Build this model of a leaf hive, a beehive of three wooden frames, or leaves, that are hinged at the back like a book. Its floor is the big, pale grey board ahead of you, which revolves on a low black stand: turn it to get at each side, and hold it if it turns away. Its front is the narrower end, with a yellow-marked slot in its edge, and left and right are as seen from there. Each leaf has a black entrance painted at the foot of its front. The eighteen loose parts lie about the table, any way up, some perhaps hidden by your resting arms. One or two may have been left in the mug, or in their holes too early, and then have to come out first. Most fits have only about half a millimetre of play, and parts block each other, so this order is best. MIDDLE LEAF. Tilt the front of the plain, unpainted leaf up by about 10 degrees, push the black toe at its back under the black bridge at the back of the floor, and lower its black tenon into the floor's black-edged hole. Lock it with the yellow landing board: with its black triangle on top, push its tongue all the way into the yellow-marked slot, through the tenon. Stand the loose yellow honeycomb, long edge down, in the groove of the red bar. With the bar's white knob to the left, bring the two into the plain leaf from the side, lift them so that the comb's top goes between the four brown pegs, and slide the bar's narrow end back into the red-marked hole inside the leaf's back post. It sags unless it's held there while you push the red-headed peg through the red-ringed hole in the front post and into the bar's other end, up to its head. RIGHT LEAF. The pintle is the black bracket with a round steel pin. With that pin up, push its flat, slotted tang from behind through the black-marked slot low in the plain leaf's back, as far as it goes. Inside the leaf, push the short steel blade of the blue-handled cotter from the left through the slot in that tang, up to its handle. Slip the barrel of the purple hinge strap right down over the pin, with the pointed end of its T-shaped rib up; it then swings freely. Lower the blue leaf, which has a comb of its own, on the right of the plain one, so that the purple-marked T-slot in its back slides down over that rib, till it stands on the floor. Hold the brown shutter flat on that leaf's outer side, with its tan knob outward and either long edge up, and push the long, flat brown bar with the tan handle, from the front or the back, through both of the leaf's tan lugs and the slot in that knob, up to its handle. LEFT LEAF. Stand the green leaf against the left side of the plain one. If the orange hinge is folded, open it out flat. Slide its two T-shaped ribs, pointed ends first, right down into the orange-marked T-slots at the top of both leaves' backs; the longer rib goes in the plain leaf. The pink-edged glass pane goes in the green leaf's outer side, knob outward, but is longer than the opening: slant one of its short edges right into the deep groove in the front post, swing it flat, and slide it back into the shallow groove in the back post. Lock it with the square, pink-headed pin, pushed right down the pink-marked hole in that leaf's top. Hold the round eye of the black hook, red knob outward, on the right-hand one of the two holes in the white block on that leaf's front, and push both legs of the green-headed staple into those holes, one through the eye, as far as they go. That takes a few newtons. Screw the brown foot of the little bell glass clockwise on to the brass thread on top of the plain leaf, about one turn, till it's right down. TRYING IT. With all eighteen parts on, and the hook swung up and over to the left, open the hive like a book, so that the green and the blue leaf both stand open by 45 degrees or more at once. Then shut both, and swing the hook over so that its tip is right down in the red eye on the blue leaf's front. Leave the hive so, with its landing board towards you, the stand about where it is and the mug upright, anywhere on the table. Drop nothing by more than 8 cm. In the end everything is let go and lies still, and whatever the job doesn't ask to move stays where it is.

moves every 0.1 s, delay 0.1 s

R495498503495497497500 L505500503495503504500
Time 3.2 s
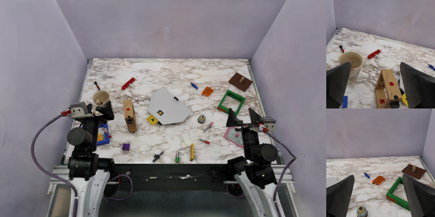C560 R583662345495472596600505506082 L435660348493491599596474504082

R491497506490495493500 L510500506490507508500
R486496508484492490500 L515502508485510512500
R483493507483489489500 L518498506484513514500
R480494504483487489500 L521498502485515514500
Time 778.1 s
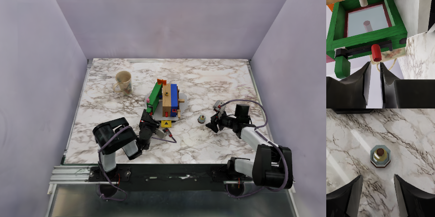C560 R564726360430551551559500581053 L478716368518512598479597492014

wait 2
L504499498
L508499497
L512498496
L516497495
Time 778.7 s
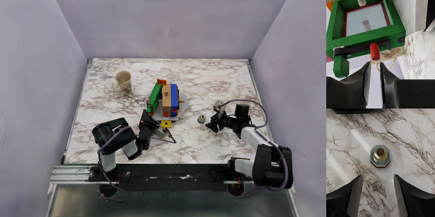C560 R564726360430551551559500581053 L479716367518513598477597491014

L519496495
L520494496502498497500
L519495497501498497500
L517497496501497497500
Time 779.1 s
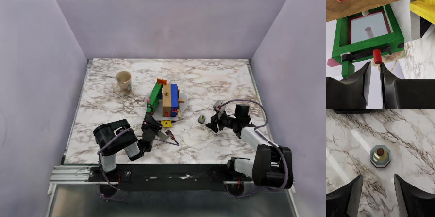C560 R564726360430551551559500581053 L484716365519512597476597492014

L517498496500497498500
L517497496500497497500
L516497496500498497500
L514496497500498497500
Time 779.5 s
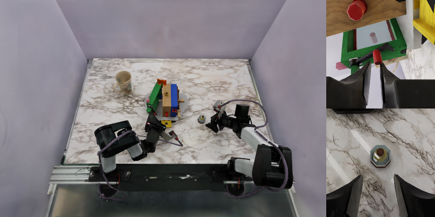C560 R564726360430551551559500581053 L488715364519512597476597492014

L513495497500498497500
L514492497500498497500
L516489496501498496500
L513489497501498496500
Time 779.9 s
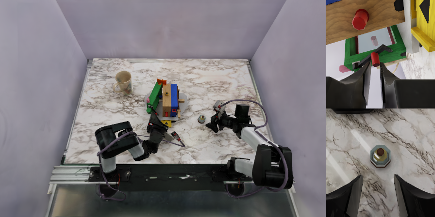C560 R564726360430551551559500581053 L490714363519513597474596492014

L509492498501497496500
L505495499501497496500
L505495500501497496500
L506494500501498495500
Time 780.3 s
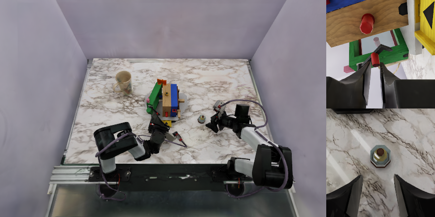C560 R564726360430551551559500581053 L491714363518513597474596492014

L506494500501498495500
L505495500501499496500
L503498499
hold
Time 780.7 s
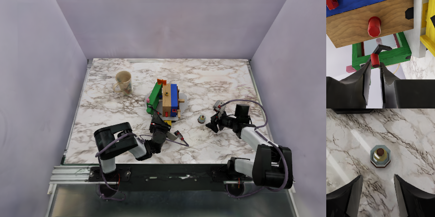C560 R564726360430551551559500581053 L493712363517512598478597492014

hold
hold
hold
L503498500499500496505
L505496499499500493505
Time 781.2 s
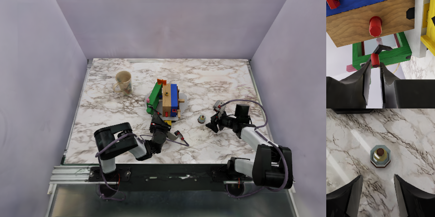C560 R564726360430551551559500581053 L493712363517512598479597492015

L506493498498499490505
L506491498498499489500
L505489498497499488500
L504489498497499488500
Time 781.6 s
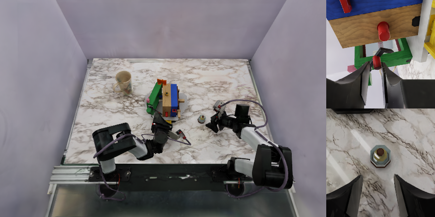C560 R564726360430551551559500581053 L495710362518511598489599491019

L502490498496499489500
L502491498496500490500
L501492499496500490500
L501492499496500490500
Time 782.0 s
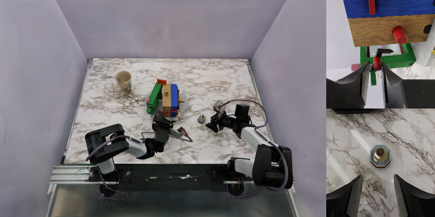C560 R564726360430551551559500581053 L496706362518511598502599488019

L501493500495501490500
L501493500495501489500
L501494500495501489500
L501496501495502489500
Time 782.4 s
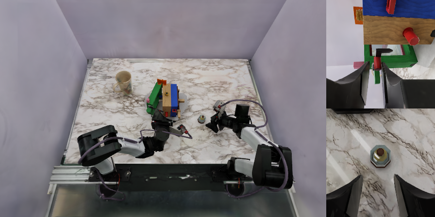C560 R564726360430551551559500581053 L496703362518512598513598486019

L500497501495502490500
L499497502495502489500
L499495502495502489500
L500495503495502488500
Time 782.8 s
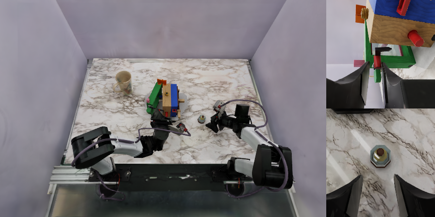C560 R564726360430551551559500581053 L496702361520513597523596482019

L499495504495501488500
L498495504495501489500
L497496504495501489500
L497496504495501489500
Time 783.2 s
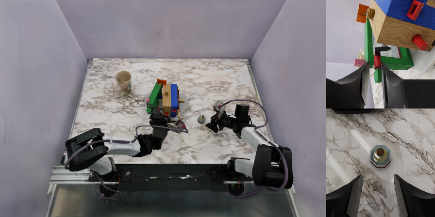C560 R564726360430551551559500581053 L495699361521514597534592479019

L497496504495501489500
L497496504495501489500
L497496504495501488500
L496496504495501488500
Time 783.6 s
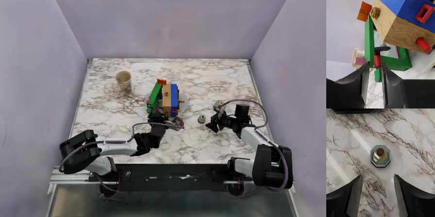C560 R564726360430551551559500581053 L494698361522515596545586477019

L496496505495501488500
L496496505495501489500
L497496504495501489500
L497497504495501489500
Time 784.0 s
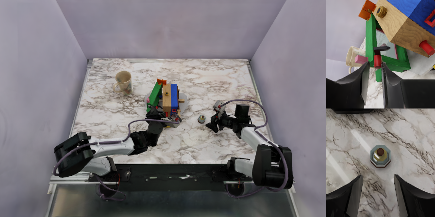C560 R564726360430551551559500581053 L493696362523515596555580474019

L497497504495501488500
L496497504494501488500
L496497504494501488500
L496497504495502488500
